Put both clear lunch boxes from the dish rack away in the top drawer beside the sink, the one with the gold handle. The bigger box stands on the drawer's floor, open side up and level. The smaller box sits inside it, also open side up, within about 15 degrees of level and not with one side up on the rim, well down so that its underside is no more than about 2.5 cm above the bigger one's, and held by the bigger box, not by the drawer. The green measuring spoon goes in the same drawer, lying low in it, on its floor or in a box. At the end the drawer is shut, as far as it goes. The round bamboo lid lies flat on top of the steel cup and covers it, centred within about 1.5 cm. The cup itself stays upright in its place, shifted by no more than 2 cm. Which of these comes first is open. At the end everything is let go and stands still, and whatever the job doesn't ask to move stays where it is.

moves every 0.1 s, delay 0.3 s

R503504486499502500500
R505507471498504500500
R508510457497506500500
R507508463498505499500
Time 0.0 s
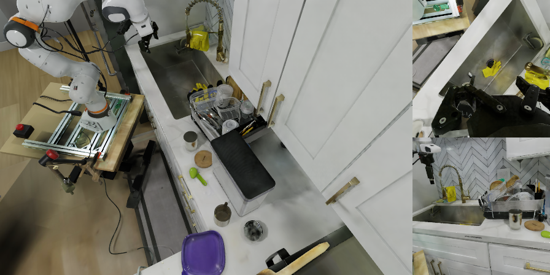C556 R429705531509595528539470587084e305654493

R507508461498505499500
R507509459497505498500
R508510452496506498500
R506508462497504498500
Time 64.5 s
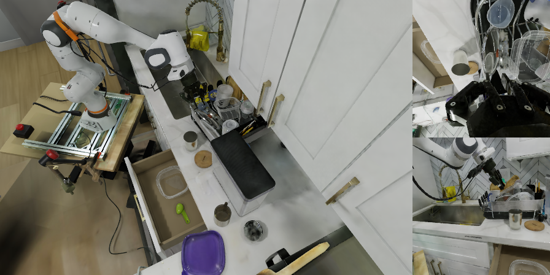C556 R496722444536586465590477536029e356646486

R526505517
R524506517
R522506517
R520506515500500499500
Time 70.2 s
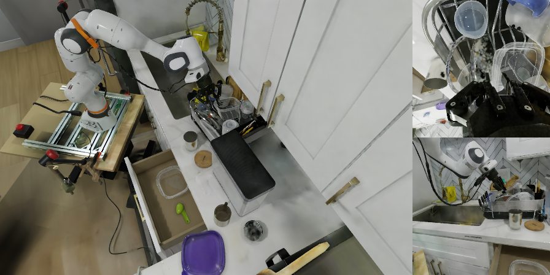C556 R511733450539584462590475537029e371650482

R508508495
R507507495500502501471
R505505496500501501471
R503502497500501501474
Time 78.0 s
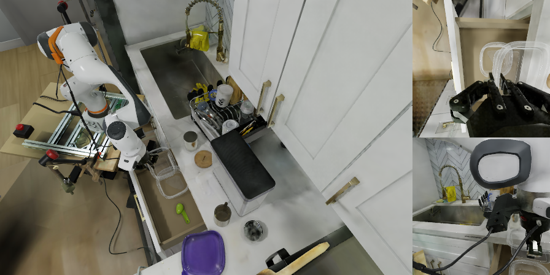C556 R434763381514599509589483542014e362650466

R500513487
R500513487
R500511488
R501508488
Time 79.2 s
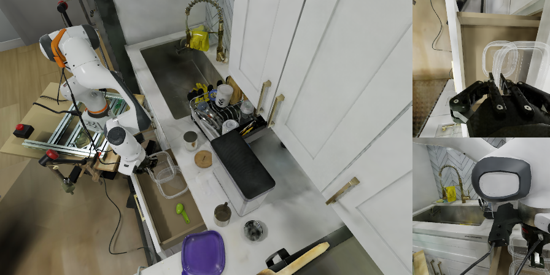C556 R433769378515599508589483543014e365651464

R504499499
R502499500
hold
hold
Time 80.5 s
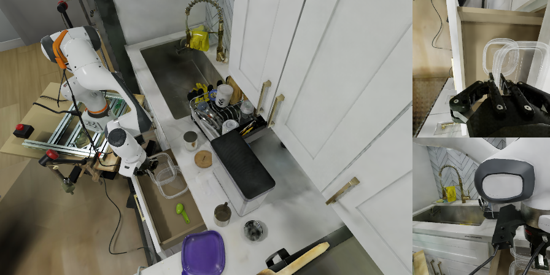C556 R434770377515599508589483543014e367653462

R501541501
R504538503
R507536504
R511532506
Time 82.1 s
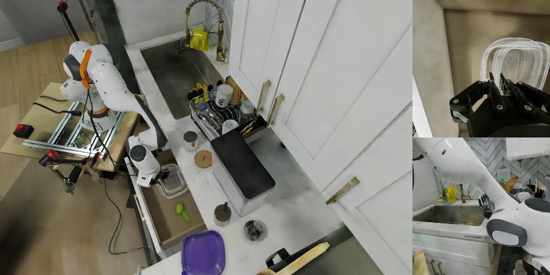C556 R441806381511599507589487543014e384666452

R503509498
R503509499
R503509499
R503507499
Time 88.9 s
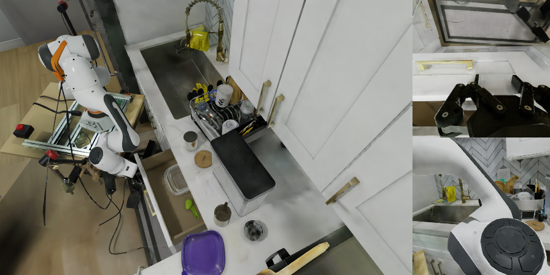C556 R418799386531594516458498591070e365656454

R550497517506499483500
R550497517506499483500
R550497517505499485500
R550497517504499486500
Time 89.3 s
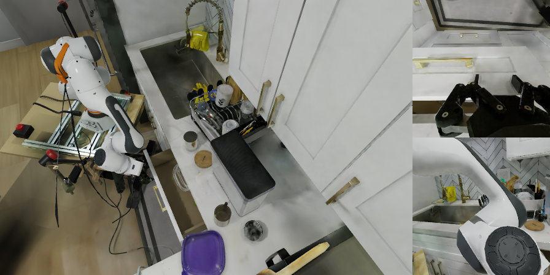C556 R428799391541588521457498590070e367657452

R551497517503499488500
R550497517502499489500
R539497512501499491500
R536497510501499493500
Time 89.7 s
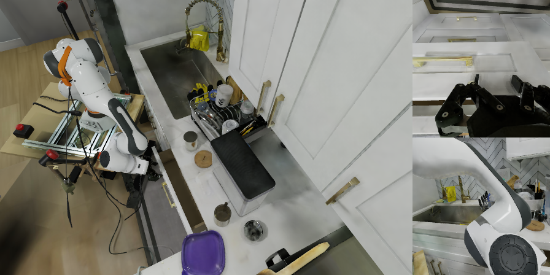C556 R439799397551582526457498590070e369659450

R533497508500499494500
R529497507499500495500
R528497506499500495500
R527497506499501496500
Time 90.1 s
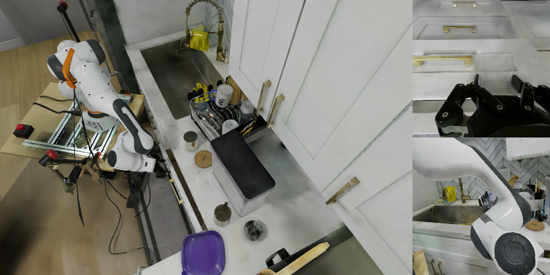C556 R449799402554579529456497590070e372660449

R526497505499501496500
R524497504498501496500
R522497503498501497500
R521497503498501497500
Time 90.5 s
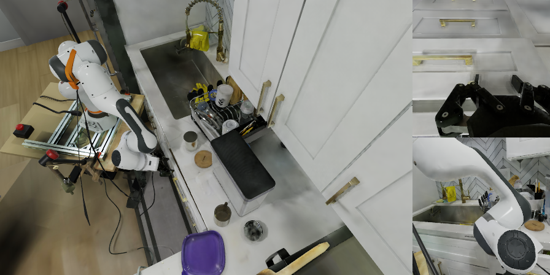C556 R453799404555578530456497590070e373661449

R521497503498501497500
R522497503498501497500
R520497502499501497500
R517497501499501498500
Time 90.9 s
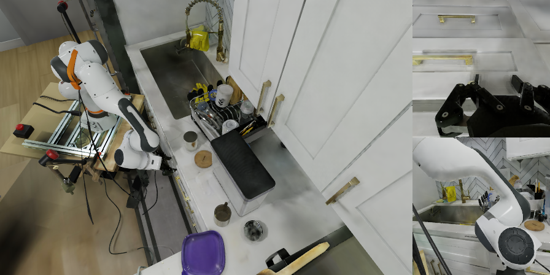C556 R456799405556577530455498590070e374662449

R515497500499502498500
R513497499499502498500
R513497499498502498500
R512497499498502498500
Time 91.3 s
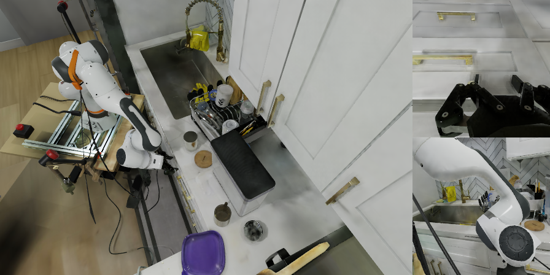C556 R458799406556577530455498589070e375662449

R511497500
R509497499
R506498499
R505498500
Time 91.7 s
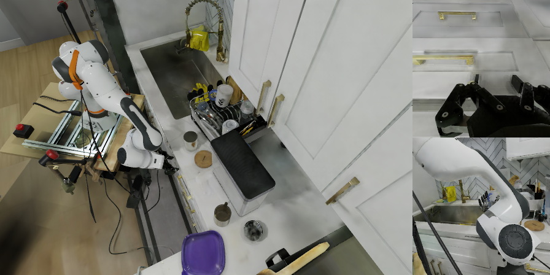C556 R460799406557577528456499590070e375662450

R505498500
R505498501
R505498501
R493493494
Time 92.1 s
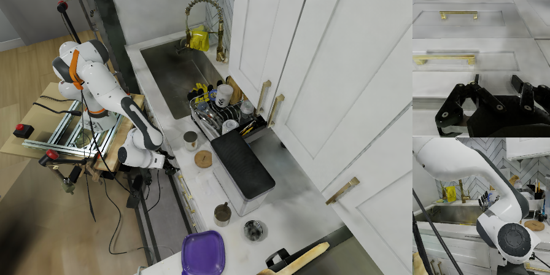C556 R460799405557577527457499590070e375662450

R481487487
R477476480505504501500
R471467476508509505500
R473462478512513509500
R479460483514516512500
R485460488515517513500
R487462491515518514500
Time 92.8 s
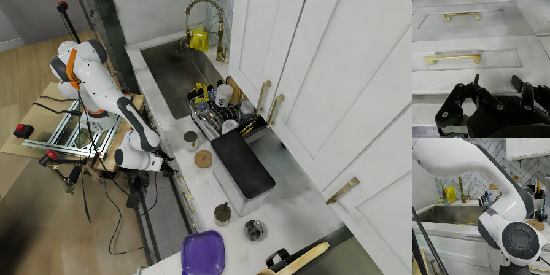C556 R458793399558577527465494593070e373660450

R487465491515518514500
R487466490516518515500
R487467490516518515500
R487467489516519515500
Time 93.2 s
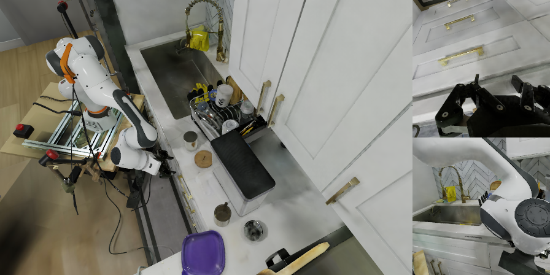C556 R459782395556578528481480596070e370658453

R489470489516519515500
R490472491515519516500
R493477493515519516488
R496480494515519516488
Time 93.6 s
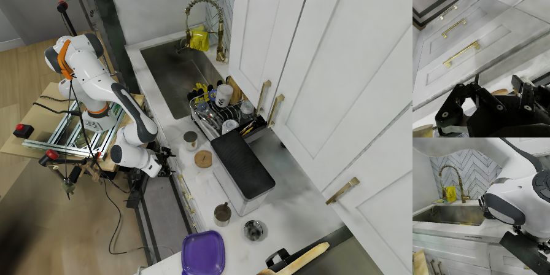C556 R462771391552580530505462592070e369656455

R500485496516519516478
R503489496516518517487
R507496496516518517472
R510501496516518517480
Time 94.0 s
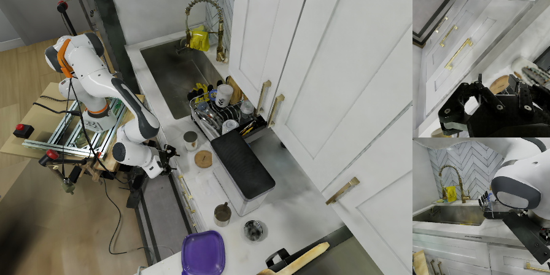C556 R466762390549581532527450582057e370657455

R515504497515519517467
R517505498515519518473
R521507502513517517471
R524507505512514515480
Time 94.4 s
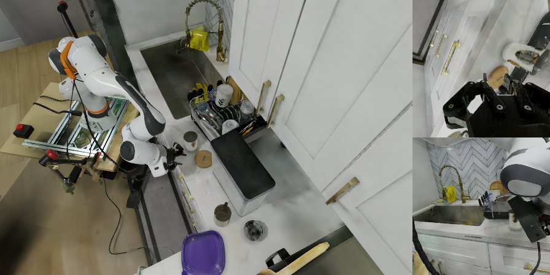C556 R474759392547581537548442566031e374659454

R514508502508509512489
R511510503505506510500
R507510502503503508500
R505510503502502508500
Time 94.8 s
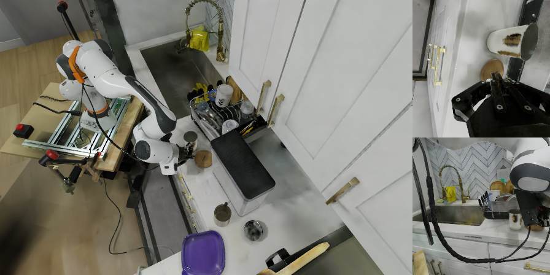C556 R486758396545580540562440551001e379663452

R499508500501501507500
R498508499500501506499
R496508497500501506499
R495508497499501506499
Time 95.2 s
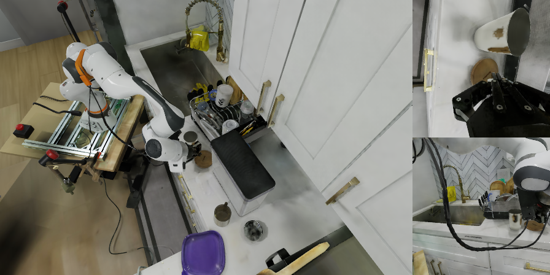C556 R493759400544580541565440547002e383665452

R494509496499501506499
R494509496499501506499
R494509495499501506499
R494509494498501505499
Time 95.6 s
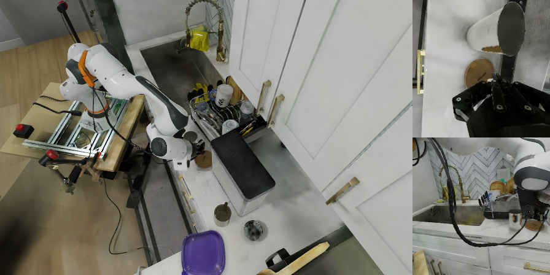C556 R497759402543580542565440547002e385667452

R493510494498501505499
R491509492498501505499
R488509491498501505499
R487508490498501505499
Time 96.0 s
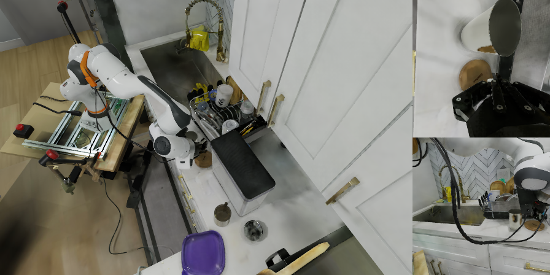C556 R499760404543580542565440547002e386667452

R486508489498501505499
R486508489498501505499
R486508489498501506499
R487507490499501505499
R490505492499501503499
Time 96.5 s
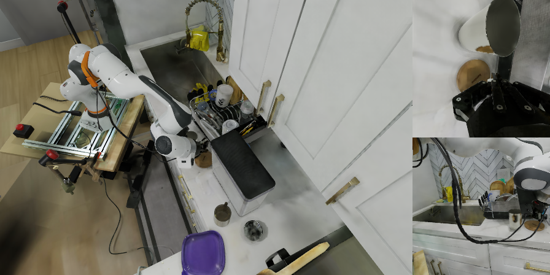C556 R499760404543580542565441547002e386668452

R493502495
R496500498
R498499501
R499499502
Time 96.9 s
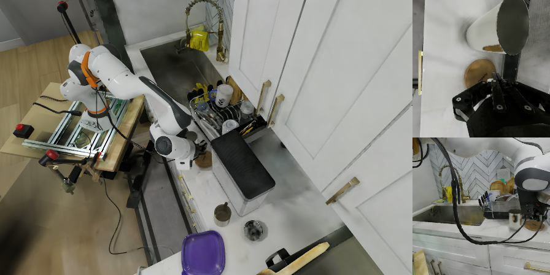C556 R497762402540582540568444547002e386668451

R499499503
R499499503
R499499503
R499499503
R499499502
R499499502
hold
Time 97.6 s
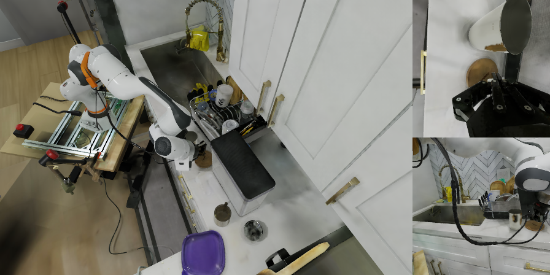C556 R496762401540582540568444547002e386668451

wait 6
R507505504
R514512507
R517517508
R519523507
R517524502
R515524498
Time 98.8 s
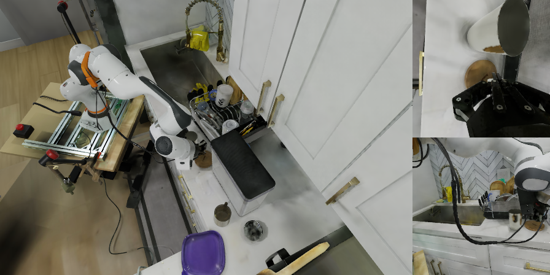C556 R497762403539582541568444548002e386668452

R513517495
R511511494
R507507491
R503505489
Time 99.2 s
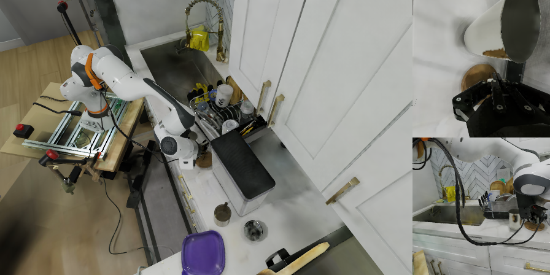C556 R499768406538583542568445548002e388670451

R499505487
R495505485
R492505485
R490505486
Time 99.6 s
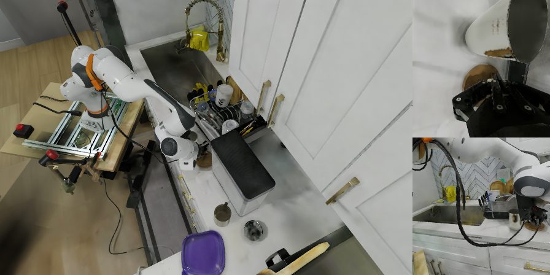C556 R499769405538583541568445548002e389670451

R488505487
R486505489
R484505490
R482505491
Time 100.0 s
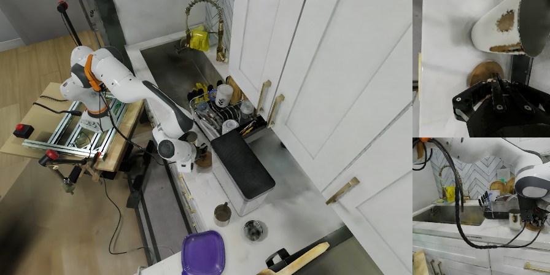C556 R497769402539583541569445547002e388670450

R481505491
R481505491
R481505492
R481505492
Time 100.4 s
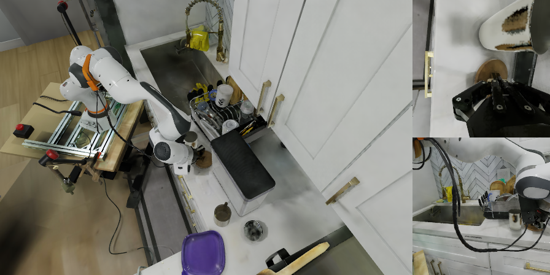C556 R494769399539583540569445547001e387669450

R482505493
R484505493
R485505494
R486505495
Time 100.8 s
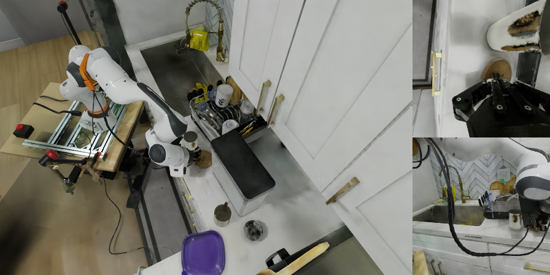C556 R489769397539583540569445547001e385668449

R487505495
R487505495
R489505496
R491505497
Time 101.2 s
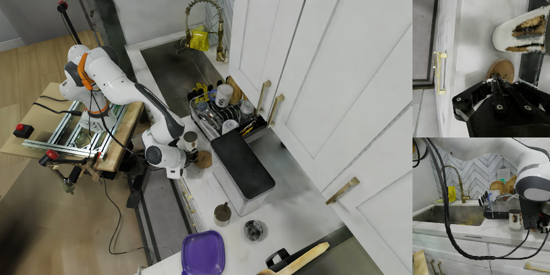C556 R486769395539583540569445547001e384668449

R494504498
R497502499
hold
hold
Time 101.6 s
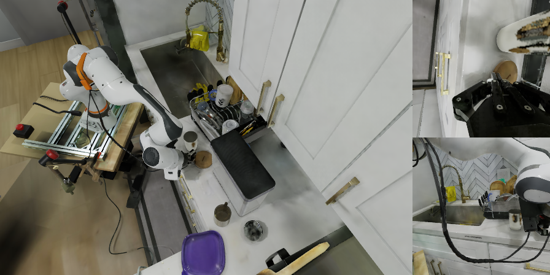C556 R484770394539583540569445547001e383667449

hold
hold
hold
hold
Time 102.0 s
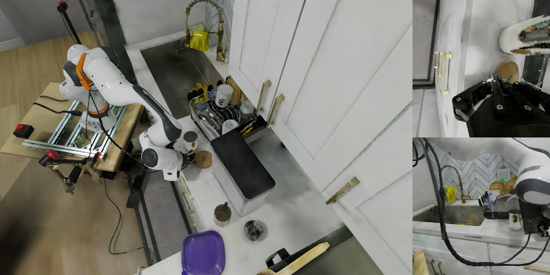C556 R483770394539582541568444548002e383667449

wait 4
R503492501500499499499
R506483503501497498499
R517484509501491495499
R528488513502486492499
R537495516502482490499
